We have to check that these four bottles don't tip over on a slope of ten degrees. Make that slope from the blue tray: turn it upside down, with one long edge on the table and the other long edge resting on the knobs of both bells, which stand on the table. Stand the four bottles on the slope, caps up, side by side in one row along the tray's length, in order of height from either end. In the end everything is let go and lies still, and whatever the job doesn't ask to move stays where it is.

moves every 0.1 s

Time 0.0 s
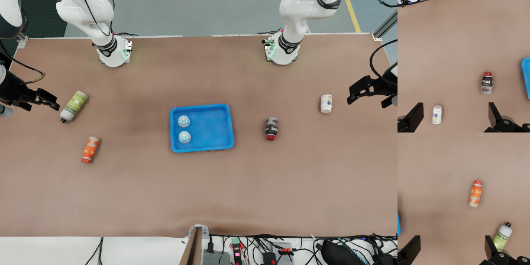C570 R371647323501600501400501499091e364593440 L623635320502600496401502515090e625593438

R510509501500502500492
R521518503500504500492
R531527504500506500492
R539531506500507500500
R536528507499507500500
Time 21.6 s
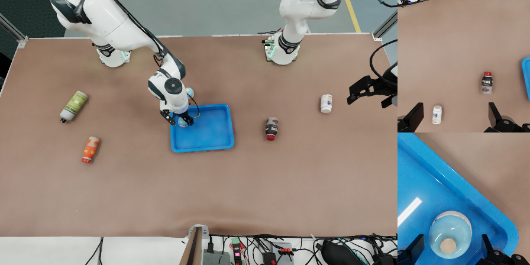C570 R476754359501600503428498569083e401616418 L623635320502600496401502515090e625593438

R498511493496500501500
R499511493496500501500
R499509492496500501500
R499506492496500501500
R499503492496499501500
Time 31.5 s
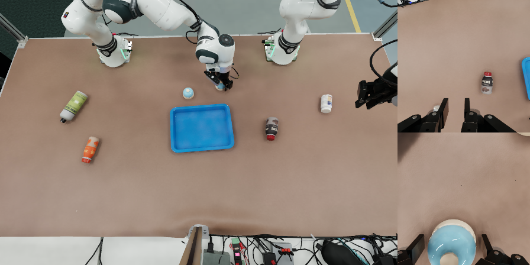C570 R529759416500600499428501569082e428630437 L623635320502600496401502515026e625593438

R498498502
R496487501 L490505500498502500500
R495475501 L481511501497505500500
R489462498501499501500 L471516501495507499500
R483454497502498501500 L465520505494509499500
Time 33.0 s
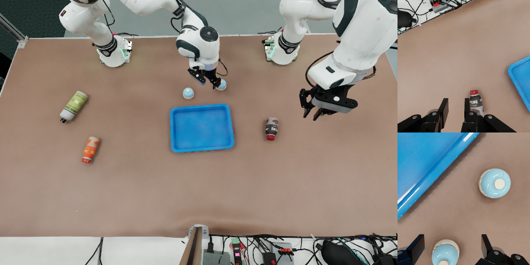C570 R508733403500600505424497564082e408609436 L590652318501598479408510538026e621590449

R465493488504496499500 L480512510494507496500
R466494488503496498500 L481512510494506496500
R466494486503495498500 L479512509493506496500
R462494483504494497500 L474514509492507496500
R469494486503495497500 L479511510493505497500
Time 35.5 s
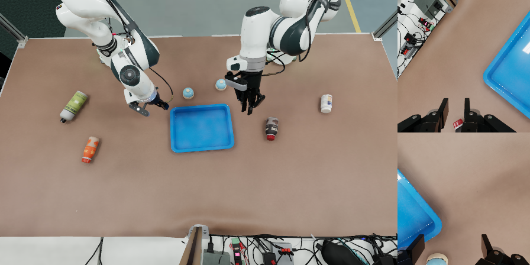C570 R444725367503598520412493547082e380596436 L547685339504585448436543564026e616589458

R469493484503496497500 L490511526493504496500
R468493482503495497500 L490511525493505496500
R463493479503495497500 L487513527492506495500
R471493482503496497500 L490510524493505497500
R470493480503496497500 L489512524493505497500
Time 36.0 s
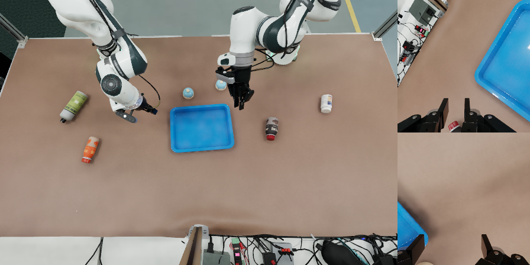C570 R431725361504597523410493544082e377596435 L541692347505582442444550566026e614589460

R470493478503495497500 L488513524493505496500
R466494475503495497500 L485516526492506495500
R474495478503496497500 L487513522494504497500
R472496477503495497500 L486516522494504496500
R471498475504495497500 L486518521494504495500
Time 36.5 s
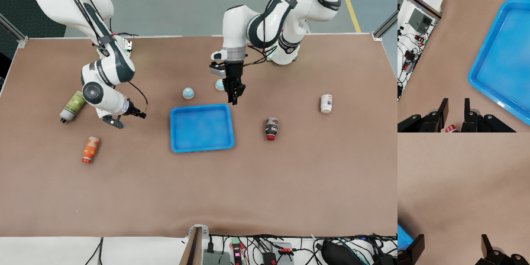C570 R419723355505597525409494540082e374596433 L535696355504577436451558566026e613589460

R466499471504494497500 L483522523494505494500
R473501474504495498500 L485519519495504496500
R472503472504495498500 L484520520495504495500
R470505470504495498500 L483521519495504495500
R465505467504494498500 L481524522494504494500
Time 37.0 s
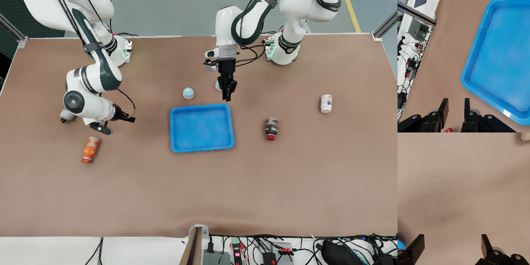C570 R407721349507596528407495537082e372597430 L530703363505572431460565565026e610589458

R471505471503495498500 L483519518495503495500
R468506470504495499500 L481520519495504495500
R466506469504494499500 L479519518494504495500
R461505467504493499500 L476521520493505495500
R467505470503494500500 L479518516495504496500
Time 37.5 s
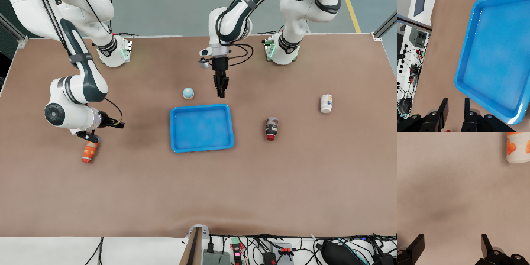C570 R395721342509595531406497534082e369600425 L524710371506567426469572562026e606591452

R464506469503494500500 L478520517495504496500
R462506469504494500500 L477520517495504495500
R457506466504493500500 L475523520494504494500
R464506470503494500500 L478519517495503496500
R462508469503494500500 L476522517495504496500
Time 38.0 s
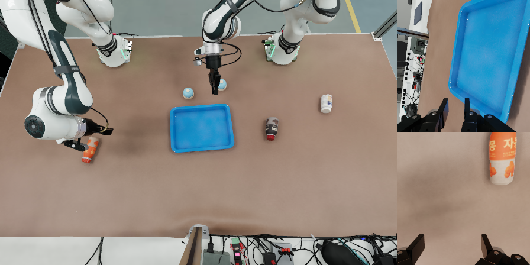C570 R383721334510594534405499531082e367604418 L517717379506562422478577560026e600595445

R460509469504493500500 L475523516495504496500
R456509467504493500500 L474525518494504495500
R464509472503494500500 L479520515495503496500
R463514471503494500500 L477523515496503496500
R461518472503494500500 L475524514495503496500
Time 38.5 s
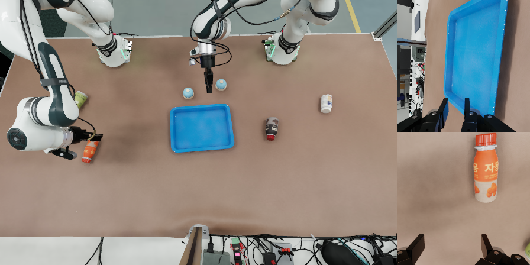C570 R371722327510593536404500527082e363609411 L510724385506558418487581556026e591601438

R458520471504493500500 L474525514495503496500
R458523471504493500500 L473527514495503496500
R461525472504494500500 L475527512495503496500
R466525475503495500500 L479524508496502497500
R472522479503495501500 L483519505496501498500
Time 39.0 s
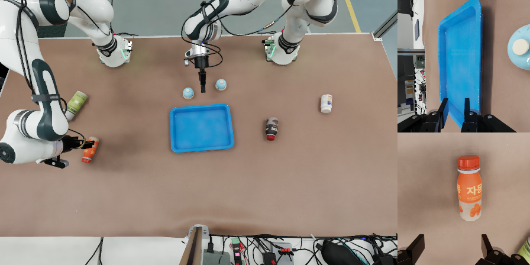C570 R360728321511591539403501524082e360617404 L503732390506554416494584553026e581610433

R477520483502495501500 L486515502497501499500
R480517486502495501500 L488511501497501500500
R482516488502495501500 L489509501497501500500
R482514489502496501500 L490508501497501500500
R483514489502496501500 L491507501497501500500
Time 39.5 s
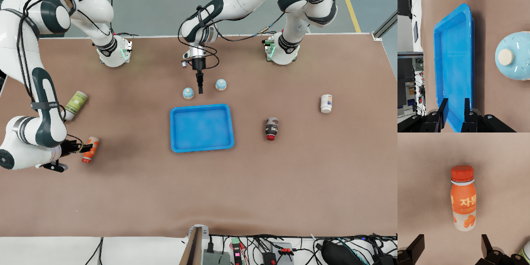C570 R356732318511591540403502523082e358622400 L500736391506553415496585553026e577614431

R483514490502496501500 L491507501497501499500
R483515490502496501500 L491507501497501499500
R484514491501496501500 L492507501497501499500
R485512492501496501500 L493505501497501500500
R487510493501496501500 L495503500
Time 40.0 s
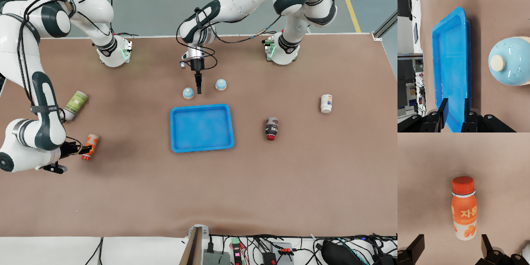C570 R355734317511591541402502522082e357625398 L498738392507552415497586552026e574617431

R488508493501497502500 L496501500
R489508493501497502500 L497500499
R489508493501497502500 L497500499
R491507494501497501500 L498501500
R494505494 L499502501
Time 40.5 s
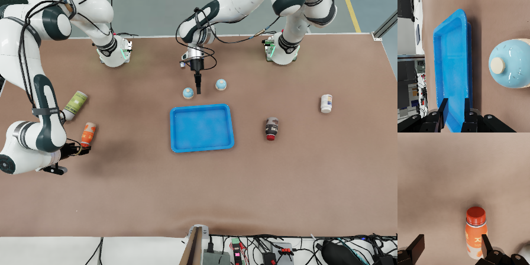C570 R352736316509590542402500520082e357627397 L497738392506550414497586550026e574617431

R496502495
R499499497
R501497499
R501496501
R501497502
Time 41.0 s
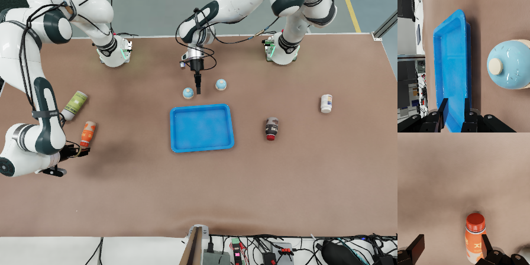C570 R351736315508590542402500519082e357629396 L497739392506550413497587550026e573618431

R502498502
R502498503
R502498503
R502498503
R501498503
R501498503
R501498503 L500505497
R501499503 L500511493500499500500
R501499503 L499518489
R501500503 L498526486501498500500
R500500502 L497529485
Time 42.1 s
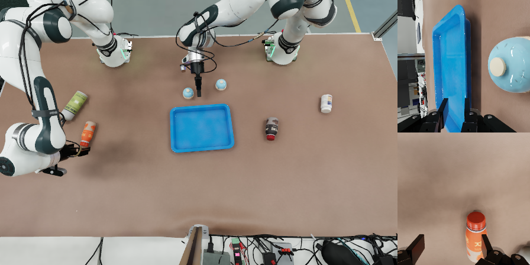C570 R352736315509590542402500519082e357628396 L498742388507549413496587549026e572620429

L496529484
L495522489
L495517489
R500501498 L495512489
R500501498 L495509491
